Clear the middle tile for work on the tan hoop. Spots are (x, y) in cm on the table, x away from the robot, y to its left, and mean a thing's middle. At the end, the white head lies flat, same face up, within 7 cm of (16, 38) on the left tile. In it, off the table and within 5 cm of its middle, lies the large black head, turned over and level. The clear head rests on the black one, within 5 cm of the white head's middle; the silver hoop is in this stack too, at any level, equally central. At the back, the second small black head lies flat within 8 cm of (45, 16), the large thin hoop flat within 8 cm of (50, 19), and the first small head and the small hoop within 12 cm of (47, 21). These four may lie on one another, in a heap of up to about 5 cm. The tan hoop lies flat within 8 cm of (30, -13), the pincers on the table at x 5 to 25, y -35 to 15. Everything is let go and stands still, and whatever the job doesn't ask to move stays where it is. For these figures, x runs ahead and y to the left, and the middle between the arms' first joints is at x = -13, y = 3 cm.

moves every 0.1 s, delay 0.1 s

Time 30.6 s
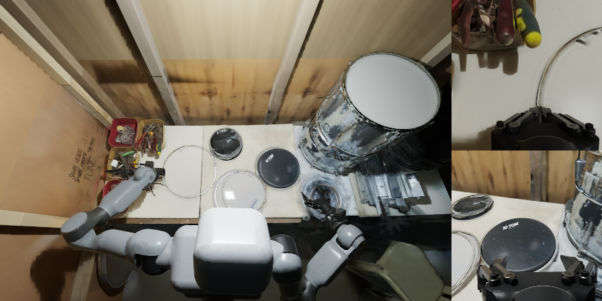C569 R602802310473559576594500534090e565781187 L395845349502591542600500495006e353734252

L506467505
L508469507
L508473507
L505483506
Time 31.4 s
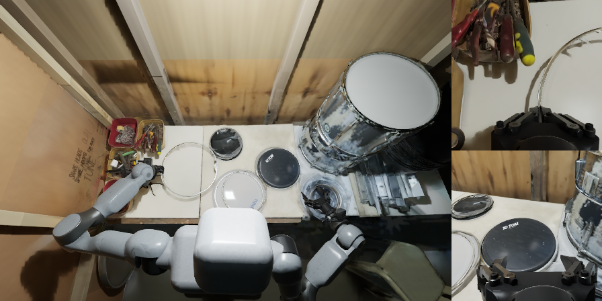C569 R602802310473559576594500534090e565781187 L397832350502591542600500495006e351728251

L501498502
hold
hold
L513499513
L527499525
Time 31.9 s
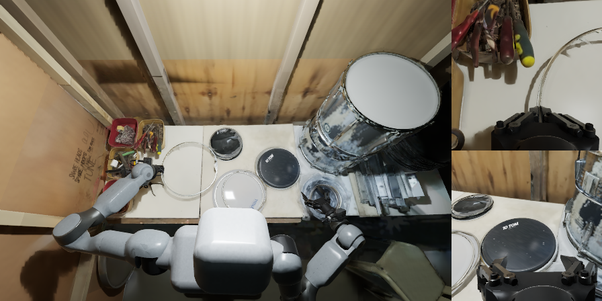C569 R602802310473559576594500534090e565781187 L398832351502591542600500495006e352730252

L540499538
L541498544
L544498546
L543498545e527515552
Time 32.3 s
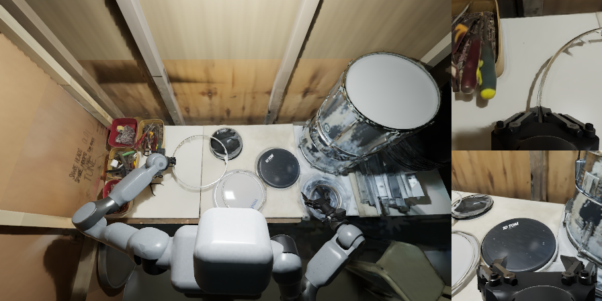C569 R602802310473559576594500534090e565781187 L418832367503590542600499495006e362743269

L542500544500500502495
L541500544
L542501543
L540500544
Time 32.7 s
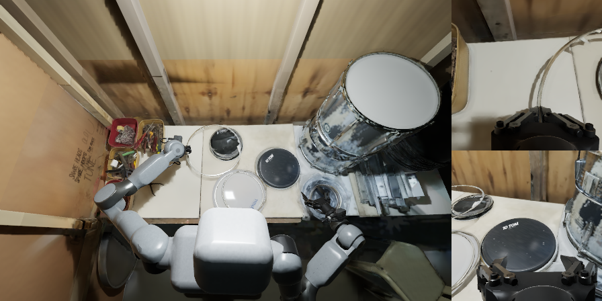C569 R602802310473559576594500534090e565781187 L435831382502591542600500494006e374748286

L530511534
L519522525
L504532511e516497515
L499533503e508494510
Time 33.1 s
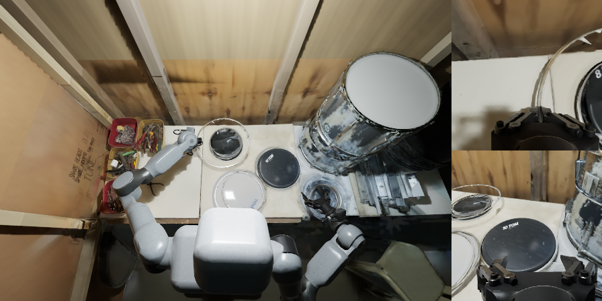C569 R602802310473559576594500534090e565781187 L448837394503590543600500494006e387751298

L493524501
L496515501
L498507501
L498505499e500494504
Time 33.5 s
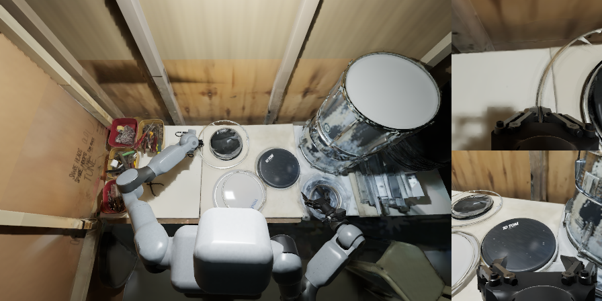C569 R602802310473559576594500534090e565781187 L448845395502590543600501495006e389750301

L499502500e499493504
L497500501
L497500501
L498501500
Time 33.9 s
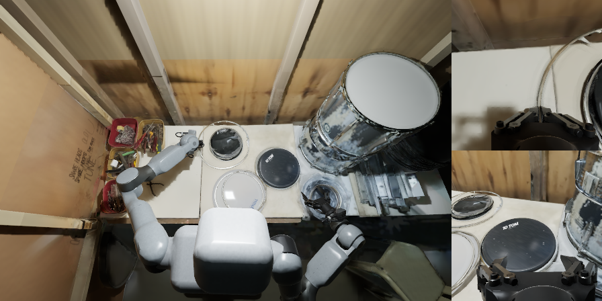C569 R602802310473559576594500534090e565781187 L447845395502591542600501495006e389748301

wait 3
L490501501
L482501502
L477500502
L478500502e490484501
L475500502e489481501
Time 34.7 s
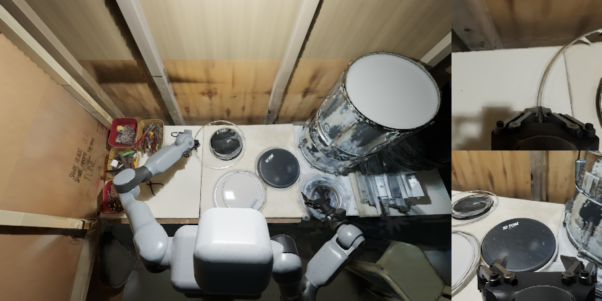C569 R602802310473559576594500534090e565781187 L441846395502591542600500495006e386747300

L468499503
L464500504
L465499504
L465499503
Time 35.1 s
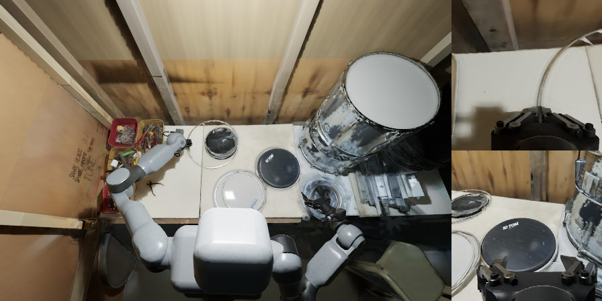C569 R602802310473559576594500534090e565781187 L429846397502591542600500494006e381741299

L465500503e490484497
L468500503e492483500
L469499503
L483499502
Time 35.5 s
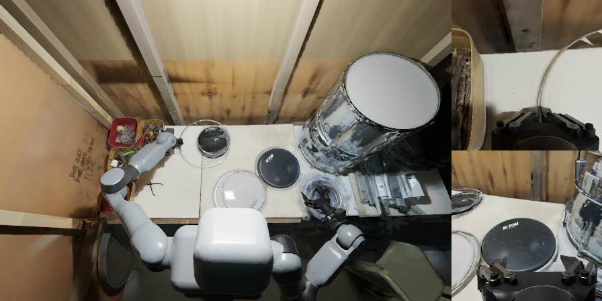C569 R602802310473559576594500534090e565781187 L416846398502591542600500494006e378737298

L494500501
hold
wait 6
L500499500500500500517
L500499500500500500517
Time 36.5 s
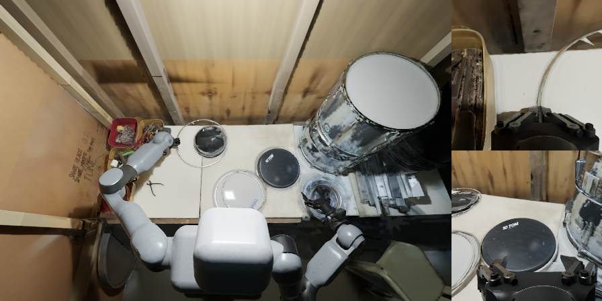C569 R602802310473559576594500534090e565781187 L412846398501591542600501495007e377736297

L500500500500500500514
hold
hold
hold
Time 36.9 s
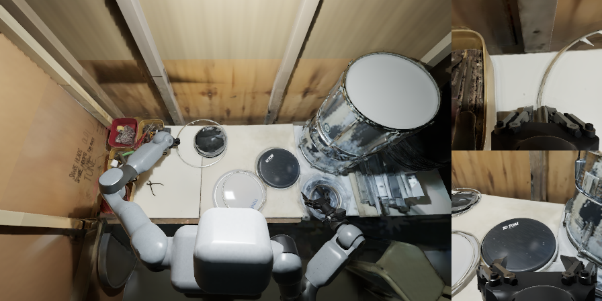C569 R602802310473559576594500534090e565781187 L412846398501591543600501495021e376735297

hold
L502486496
L504472493
L506463484501497499500
L508463474501494499500
L507477454499488498505e477485476
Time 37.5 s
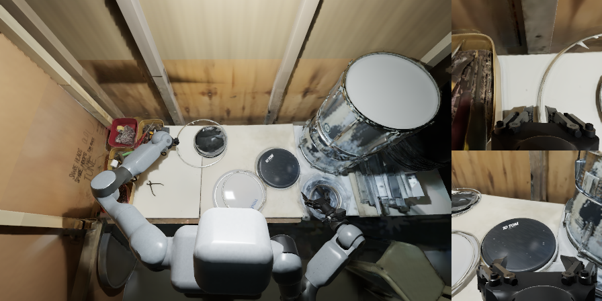C569 R602802310473559576594500534090e565781187 L412836393499591542600502499021e371732292

L507488442499483498505e478491472
L502497433498481499507
L502499431497481498505
L493497435497480497506
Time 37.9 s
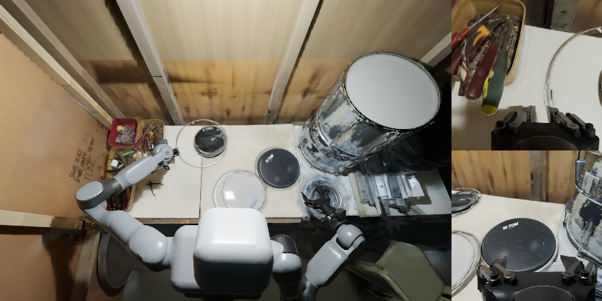C569 R602802310473559576594500534090e565781187 L410831366488592538595500530029e361728279

L486497437498479497500
L475499441499477498505e483498458
L470501444498477498500e485497457
L462501447498477499500
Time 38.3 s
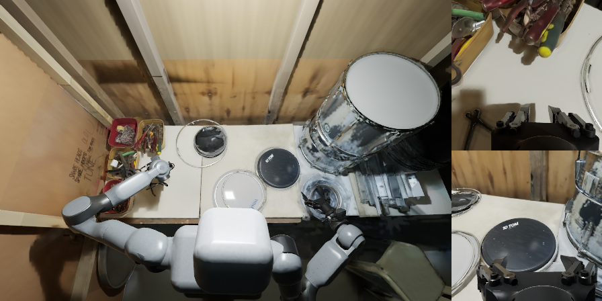C569 R602802310473559576594500534090e565781187 L401831344480593531582499557033e355726265

L459501451499477499500
L462506457499479499500
L467510463499482499500
L482518479499491499500
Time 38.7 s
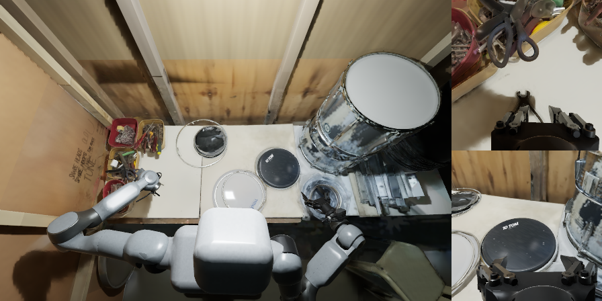C569 R602802310473559576594500534090e565781187 L385832326473594522560498580034e350721251

L492524493
L498516499
L497506498
hold
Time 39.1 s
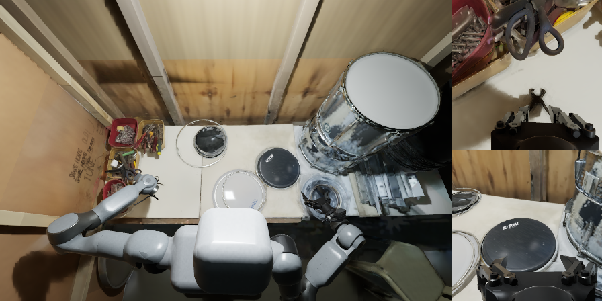C569 R602802310473559576594500534090e565781187 L381839322472594520556499583034e350721250

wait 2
L498502501
L497504502
L496505502
L497504501
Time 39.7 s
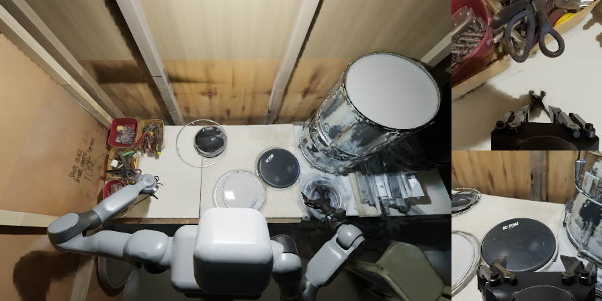C569 R602802310473559576594500534090e565781187 L381839323472594521556498583034e350721250

L497503501
L497504501
L497505501
L498504500499501500500
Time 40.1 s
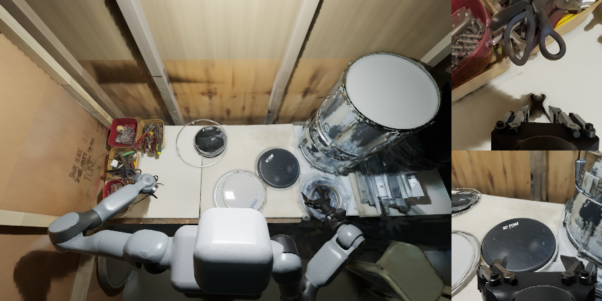C569 R602802310473559576594500534090e565781187 L379841324472594521556498583034e350721251

L498504500
L497505501
L497506501
L498504501
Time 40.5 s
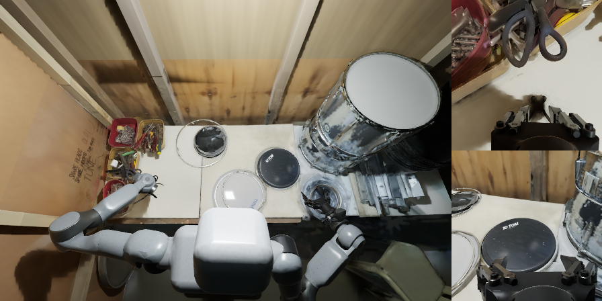C569 R602802310473559576594500534090e565781187 L378843324472594520557499582034e351722252

L499504500
L500505500
L499507499
L499505499
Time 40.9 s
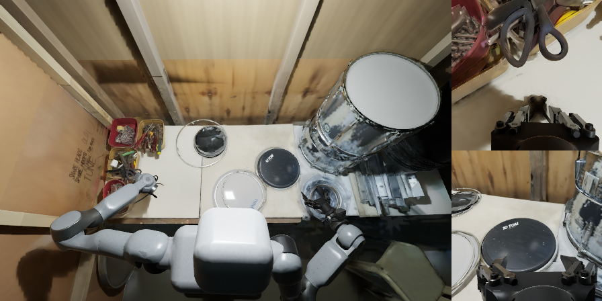C569 R602802310473559576594500534090e565781187 L378845325473594520557499582034e351723252

L499504499
L500503500
L500503500
L500503500
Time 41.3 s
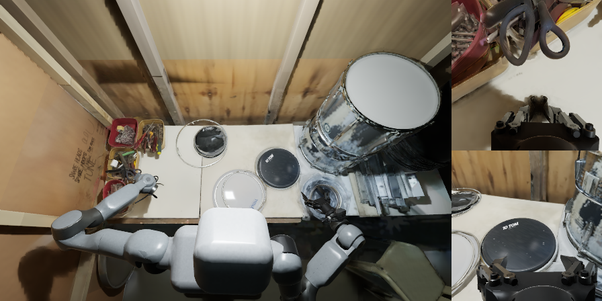C569 R602802310473559576594500534090e565781187 L378846325472594520557499582034e351723253

L500503499
L499504499
L500500500
hold
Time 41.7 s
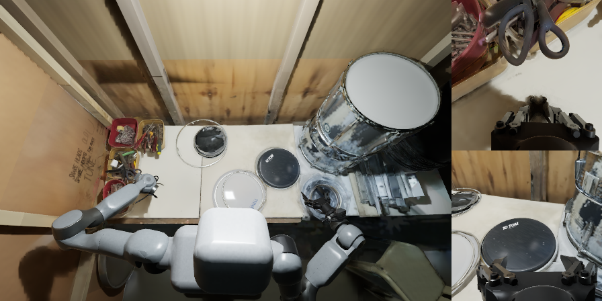C569 R602802310473559576594500534090e565781187 L378846325472594520557499582034e351723253

L500499500
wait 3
L500499500500500500466
L500499500500500500466
L500499500500500500477
L500499500500500500484
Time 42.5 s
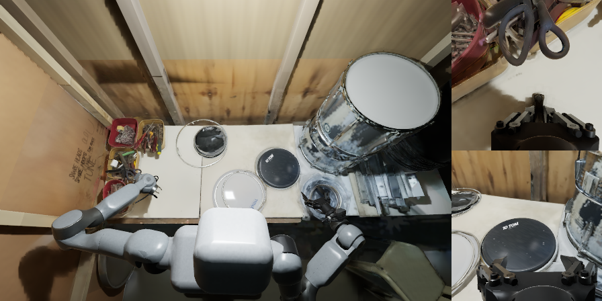C569 R602802310473559576594500534090e565781187 L378846325472594520557499582017e351723253

L500499500500500500484
L500499500501500500484
hold
hold
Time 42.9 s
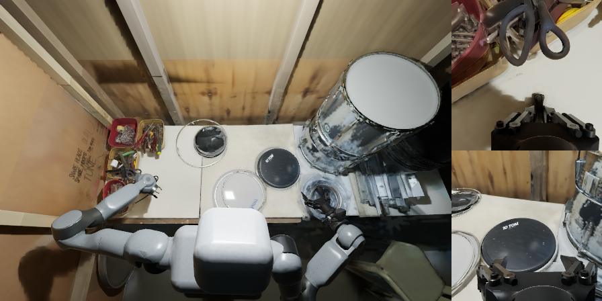C569 R602802310473559576594500534090e565781187 L378846325472594520557499582017e351723253

L502489499
L504477498
L509465499
L514460498
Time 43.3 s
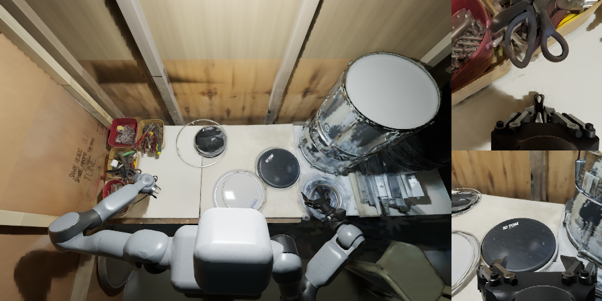C569 R602802310473559576594500534090e565781187 L378840324472594520556499583017e350721250

L515466498
L513474499
L507486499
L503494501
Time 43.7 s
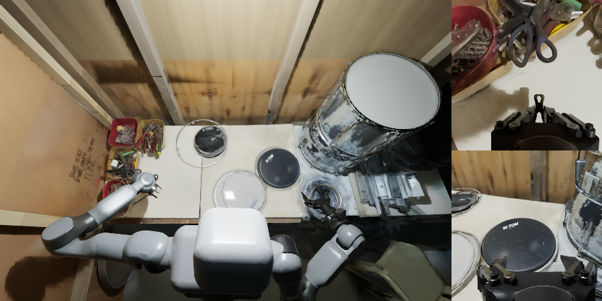C569 R602802310473559576594500534090e565781187 L383828322472594521557499582017e350718247

hold
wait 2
R500500501500499499500e503498499
R501500503499496496500e513493497
R500502507499492493500e527485494
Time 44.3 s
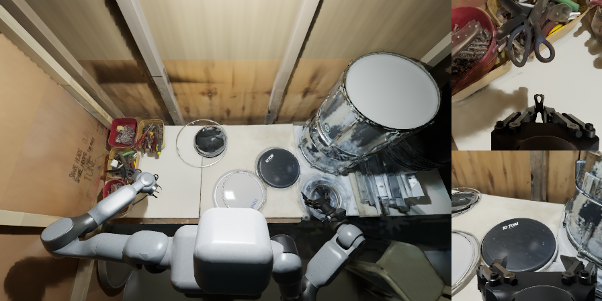C569 R602802311472559576594499535090e567780187 L383827322472594521557499582017e349717246

R499503511498488490500e541475493
R495507512497484487500e551466494
R490510514497480486500e559457498
R482516513496478487500e564449504
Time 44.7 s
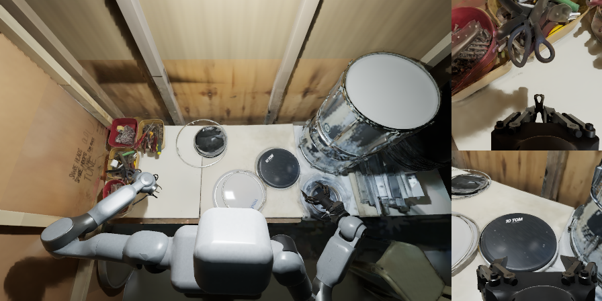C569 R601803316469564570585486551090e583770185 L383827322472594521557499582017e349717246

R475521510495476488500e566442513
R467528505494475490500e564438523
R462534499493474492500e560436534
R457539490491474495500e554437544
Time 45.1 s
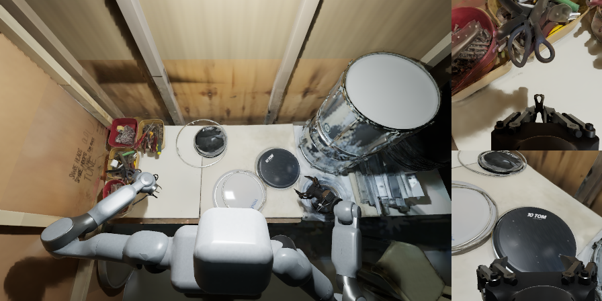C569 R588812321457573552558478579090e609745193 L383827322472594521557498582017e349717246

R455542482490476497500e546441553
R456543474490478498500e537447557
R459542468490480500500e527454560
R463538465490483501500e519462559
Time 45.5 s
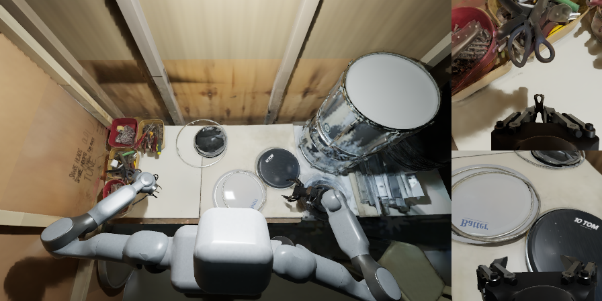C569 R572826315446578532534485593090e624727209 L383827322472594521557498582017e349717246

R470533465491486501500e512471555
R476527468492489501500e507479546
R484521474494492501500e503486536
R490512484496495501500e501492522
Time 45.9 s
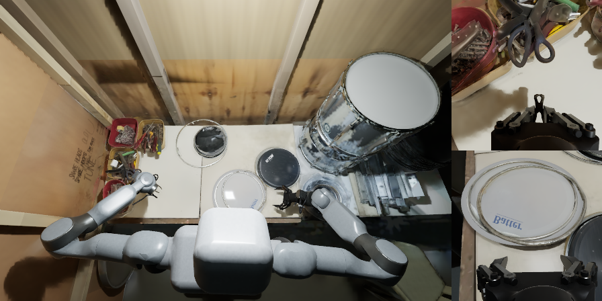C569 R559838302439578513516497599090e630716229 L383827322472594521557498582017e349717246

R497506492498498500500e500497510
hold
hold
hold
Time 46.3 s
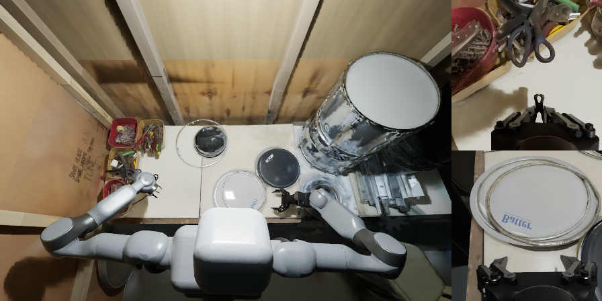C569 R559839300439579510515499599090e630714233 L383827322472594521557498582017e349717246

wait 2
R499501501500500500487
R497503502500500500487
R497504502500500500490
R498503500
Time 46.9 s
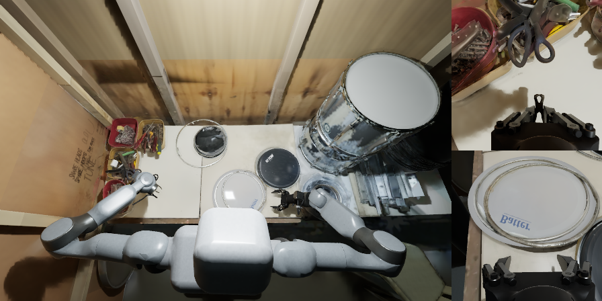C569 R558840302439579511515498599077e630714236 L383827322472594521557498582017e349717246

R498504500499500500493
R498505500499500500493
R499506500499499500495
R499505499
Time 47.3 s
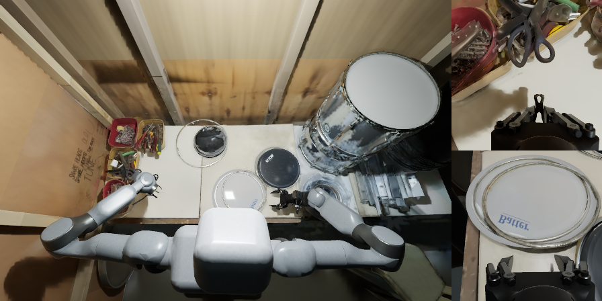C569 R557841302439578511515498599071e630713239 L383827322472594521557498582017e349717246

R500505499
R500505498
R500506498
R500505498
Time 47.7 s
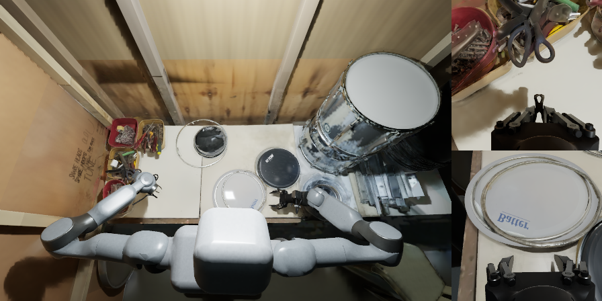C569 R557843302439578510514498599070e630712243 L383827322472594521557498582017e349717246

R500505498
R500506499
R500505498
R501504498
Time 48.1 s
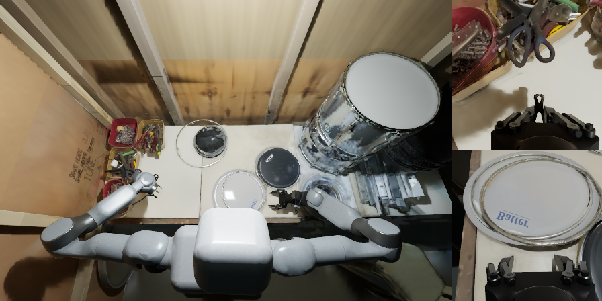C569 R557845302439578510514498599070e630711246 L383827322472594521557498582017e349717246

R500503499
R500504499
R500503498
R501503498
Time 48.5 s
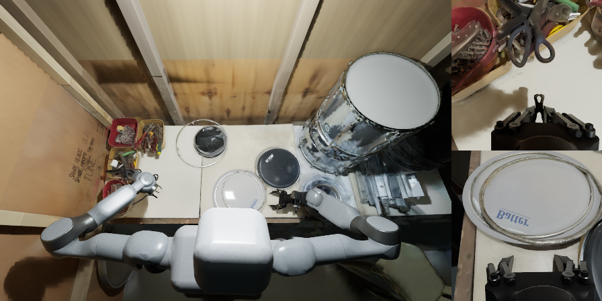C569 R557846302439578510514498599070e629711248 L383827322472594521557498582017e349717246

R501504499
R500500500
R500500500500500500500
hold
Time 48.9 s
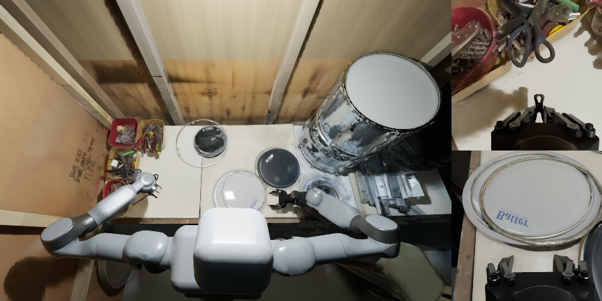C569 R556846303438578510514498599070e629711249 L383827322472594521557498582017e349717246

hold
hold
hold
R493500499
R485498499499501499500
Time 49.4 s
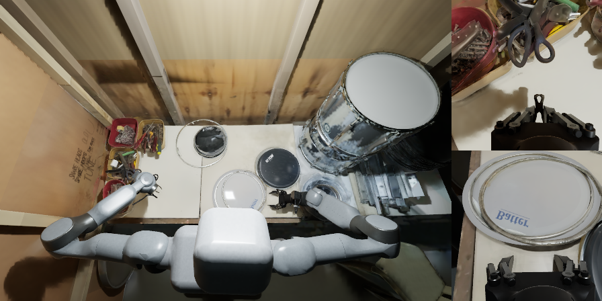C569 R556846303438578511514498599070e629711249 L383827322472594521557498582017e349717246

R479499498
R476498499
R466499498
R456499498
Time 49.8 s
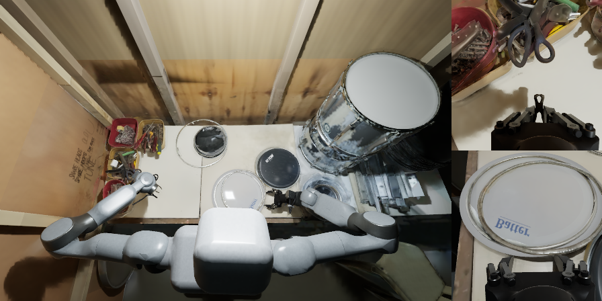C569 R549846303440579511516498599070e628711254 L383827322472594521557498582017e349717246

R449499495
R446499494
R445499493
R445499493
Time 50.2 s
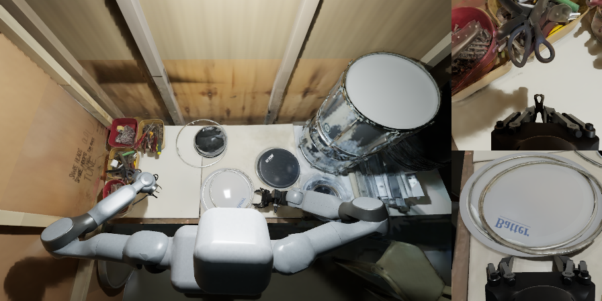C569 R530846304440579512517498599070e624712268 L383827322472594521557498582017e349717246

R446499493
R446499493
R445499494
R445499495
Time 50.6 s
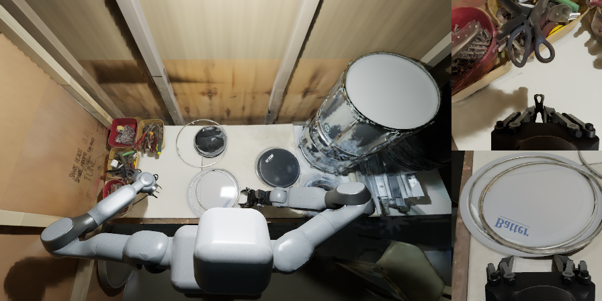C569 R510846305440579512517498599070e616717283 L383827322472594521557498582017e349717246

R445500495
R446499496
R446499497
R447500500
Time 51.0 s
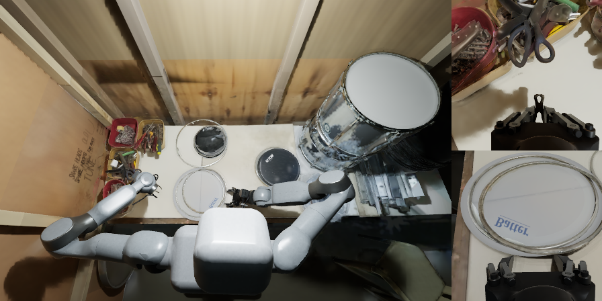C569 R490846305440579511516499599070e604724296 L383827322472594521557498582017e349717246

R446500502
R447499504
R447499505
R447500505
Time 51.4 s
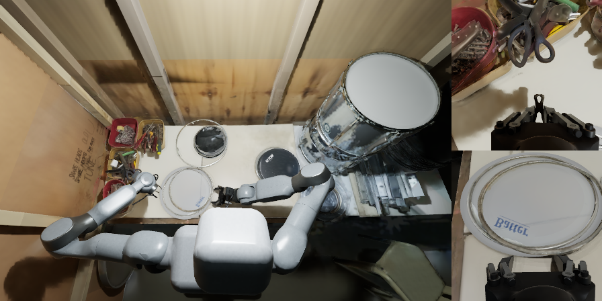C569 R467846308439579511516499599070e588732307 L383827322472594521557498582017e349717246

R453500504
R460500503
R477500502
R491500500
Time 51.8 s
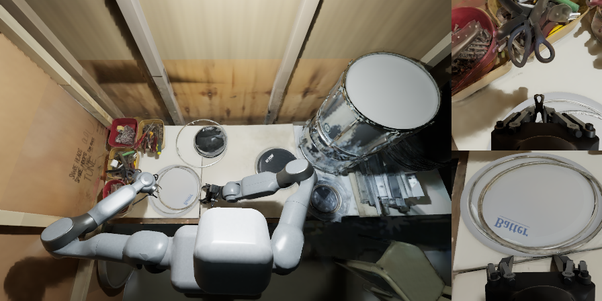C569 R453845310439579510515499599070e577736312 L383827322472594521557498582017e349717246

hold
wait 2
R510487498
R520475497
R538466505500504500500 L518501498500508500490
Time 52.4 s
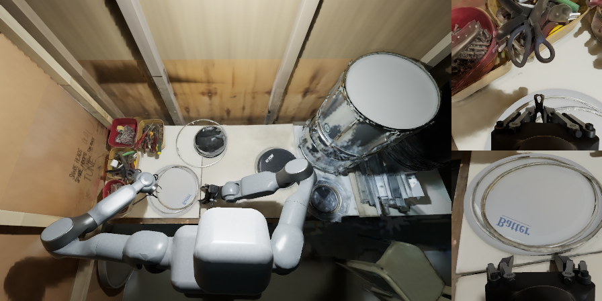C569 R454843309439579510515499599070e579734312 L383827322472594521557498582017e350718247

R551464511499508499500 L536502496499515500490
R560477525498516497500 L556504491498522499490
R561490535497522497500 L563504490499525500490
R562497538496523497500 L567504489499526500490
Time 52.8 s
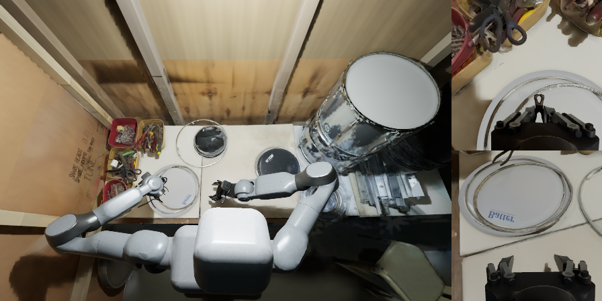C569 R474832315443581517530501595070e596725304 L399827322477593527574499567017e350721251

R562497539497523497500 L567504488499526499490
R561497540497524497500 L565504489499526499490e510528523
R561498538497523497500e525485474 L565504488499526500490e513532525
R561497539497523497500e521485476 L566503490500526499490
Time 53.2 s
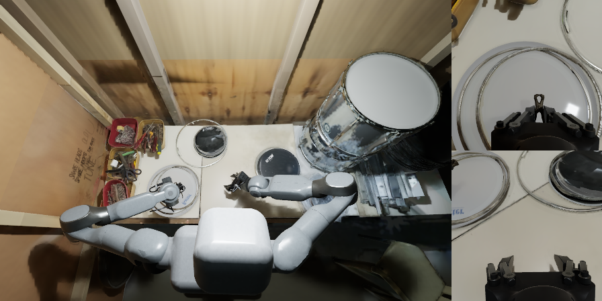C569 R501832331456585530562505578070e610720290 L428828317490594534595500530017e355731263

R562498541497524497500 L565503490499526499490
R562498540497524497500 L563504489499525500490
R562497540497523497500 L564503491500526500490
R562497540497523497500 L563503491500526500490
